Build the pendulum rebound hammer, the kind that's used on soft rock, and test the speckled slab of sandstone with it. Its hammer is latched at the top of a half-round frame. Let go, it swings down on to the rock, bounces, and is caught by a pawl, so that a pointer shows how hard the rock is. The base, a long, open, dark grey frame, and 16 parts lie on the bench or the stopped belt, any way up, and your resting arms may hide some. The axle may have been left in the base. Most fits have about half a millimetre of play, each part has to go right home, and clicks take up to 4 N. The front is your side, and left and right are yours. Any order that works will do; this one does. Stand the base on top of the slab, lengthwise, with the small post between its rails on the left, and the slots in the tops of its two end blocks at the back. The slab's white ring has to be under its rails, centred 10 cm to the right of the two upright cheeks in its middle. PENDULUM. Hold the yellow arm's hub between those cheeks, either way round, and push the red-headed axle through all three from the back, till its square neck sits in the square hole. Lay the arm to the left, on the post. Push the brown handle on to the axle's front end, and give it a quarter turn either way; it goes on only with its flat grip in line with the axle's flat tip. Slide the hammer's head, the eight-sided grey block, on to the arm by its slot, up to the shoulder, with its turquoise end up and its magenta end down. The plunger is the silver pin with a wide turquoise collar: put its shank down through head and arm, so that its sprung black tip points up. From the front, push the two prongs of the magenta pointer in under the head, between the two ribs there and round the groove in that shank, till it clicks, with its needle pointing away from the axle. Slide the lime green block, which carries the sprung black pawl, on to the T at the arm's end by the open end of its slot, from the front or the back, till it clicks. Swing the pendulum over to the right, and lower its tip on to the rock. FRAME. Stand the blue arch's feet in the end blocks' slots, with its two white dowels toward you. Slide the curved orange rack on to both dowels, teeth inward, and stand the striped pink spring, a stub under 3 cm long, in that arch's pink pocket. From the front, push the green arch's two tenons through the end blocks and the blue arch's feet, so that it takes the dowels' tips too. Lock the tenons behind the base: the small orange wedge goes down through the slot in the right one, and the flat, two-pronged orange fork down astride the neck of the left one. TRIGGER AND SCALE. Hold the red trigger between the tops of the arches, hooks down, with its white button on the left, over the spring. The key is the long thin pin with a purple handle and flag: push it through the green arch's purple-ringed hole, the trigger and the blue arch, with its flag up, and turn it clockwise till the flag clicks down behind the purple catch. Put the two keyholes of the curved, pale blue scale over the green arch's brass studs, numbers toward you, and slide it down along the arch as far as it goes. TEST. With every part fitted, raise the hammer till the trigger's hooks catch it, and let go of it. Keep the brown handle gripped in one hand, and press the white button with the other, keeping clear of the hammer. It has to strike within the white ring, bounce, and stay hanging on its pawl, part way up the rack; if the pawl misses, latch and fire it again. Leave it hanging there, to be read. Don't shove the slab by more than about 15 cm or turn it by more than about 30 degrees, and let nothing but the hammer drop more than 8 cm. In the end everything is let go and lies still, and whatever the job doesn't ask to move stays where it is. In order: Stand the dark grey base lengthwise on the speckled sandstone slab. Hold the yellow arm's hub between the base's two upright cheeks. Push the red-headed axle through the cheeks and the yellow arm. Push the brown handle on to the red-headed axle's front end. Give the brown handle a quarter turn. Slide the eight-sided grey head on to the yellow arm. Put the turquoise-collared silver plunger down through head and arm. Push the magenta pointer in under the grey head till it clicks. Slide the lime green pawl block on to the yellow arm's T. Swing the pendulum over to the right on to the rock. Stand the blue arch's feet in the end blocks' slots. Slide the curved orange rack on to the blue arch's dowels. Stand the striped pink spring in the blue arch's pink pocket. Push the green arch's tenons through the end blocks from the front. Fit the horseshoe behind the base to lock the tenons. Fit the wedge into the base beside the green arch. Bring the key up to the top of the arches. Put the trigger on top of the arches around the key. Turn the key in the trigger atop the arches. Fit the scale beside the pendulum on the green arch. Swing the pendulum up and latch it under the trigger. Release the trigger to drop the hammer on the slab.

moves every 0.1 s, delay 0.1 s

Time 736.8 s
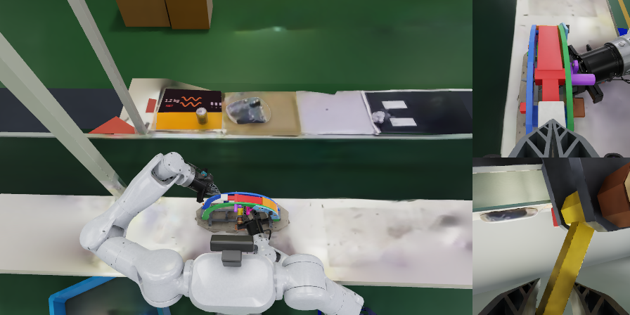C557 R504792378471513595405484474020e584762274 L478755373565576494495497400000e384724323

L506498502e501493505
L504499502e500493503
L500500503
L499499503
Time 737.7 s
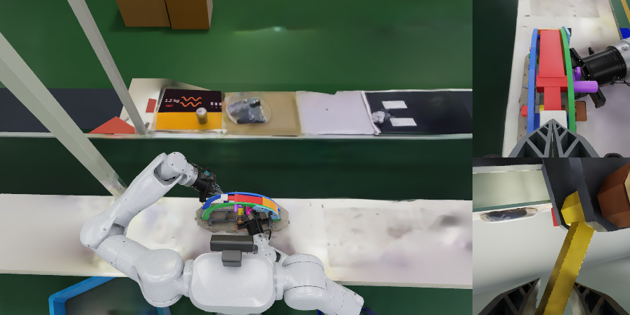C557 R504792378471513595405484474020e584762274 L479754373564576495496498400000e384723324

hold
L501505498
L502509496501500500500
L502510494501500500500
L501506495
L501505497
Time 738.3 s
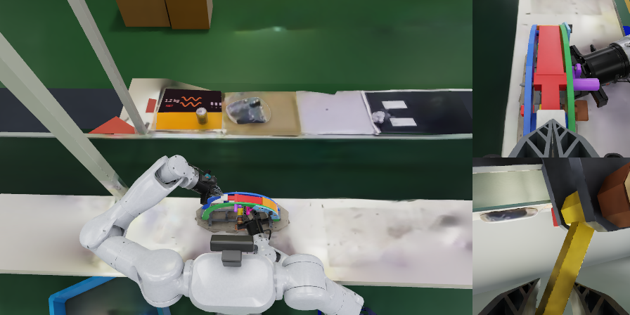C557 R504792378471513595405484474020e584762274 L480757372564577497496499400000e384724323

L501506499
L501505499
L501505499
L501505499
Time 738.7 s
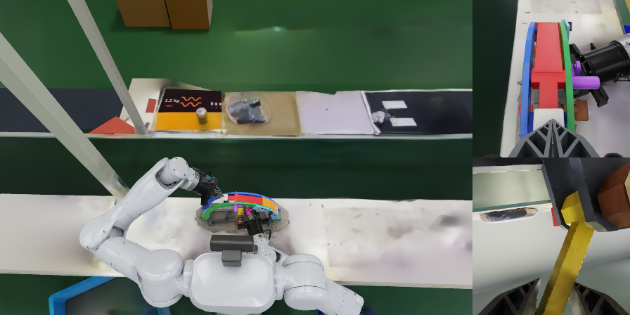C557 R504792378471513595405484474020e584762274 L480759372564576497497499400000e384724322

L501505499e498496499
L500505499e498495499
L498504499
L499502499
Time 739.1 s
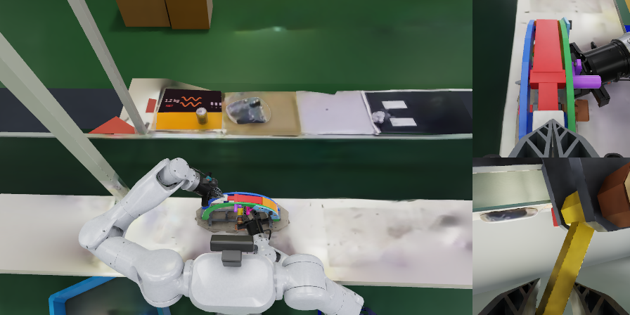C557 R504792378471513595405484474020e584762274 L480760372565576497496499400000e384723322

hold
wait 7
L500503500
L500504500
L500506501
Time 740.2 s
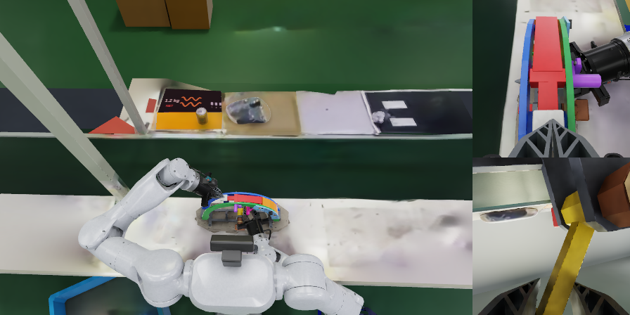C557 R504792378471513595405484474020e584762274 L480760372565576497496499400000e383723322

L500507500
L500506500
L500506500
L500506499
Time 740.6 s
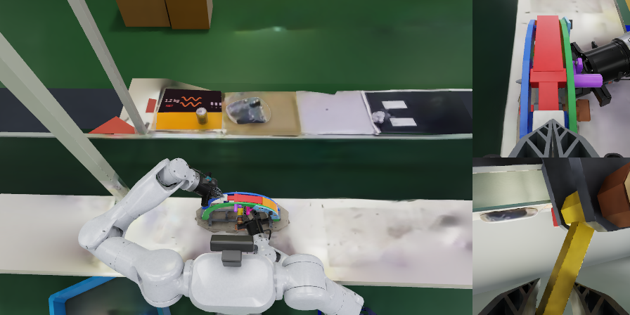C557 R504792378471513595405484474020e584762274 L480760372565576497496500400000e383723322

L500506499
L500506499
L500506499
L500506499
L500506499
L500506499
L500506499
L500506499
L500506499
L500506499
L500503499
L499499498
L498500499
L498500500
L498500502
L499500503
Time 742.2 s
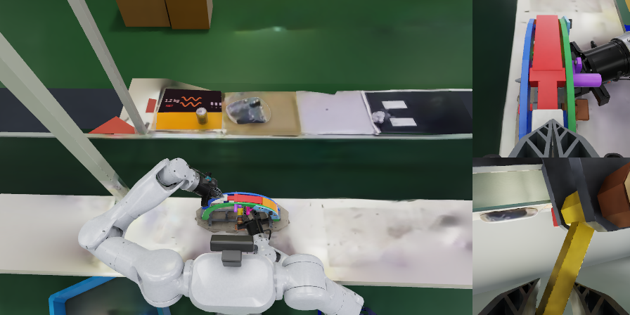C557 R504792378471513595405484474020e584762274 L480760372565576497496499400000e383723322

L500500504
L502500504
L502500502
L503501499
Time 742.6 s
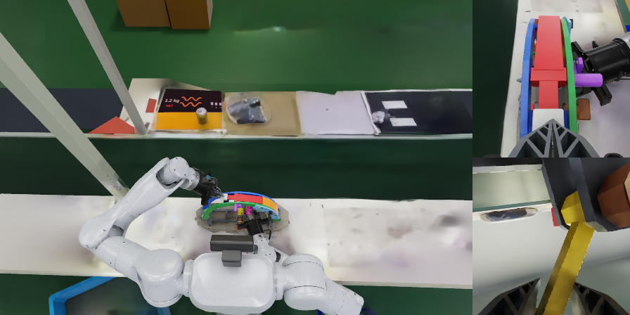C557 R504792378471513595405484474020e584762274 L480760373565576497496499400000e384723322

L502501498
L501501497
L500501497
L499500497
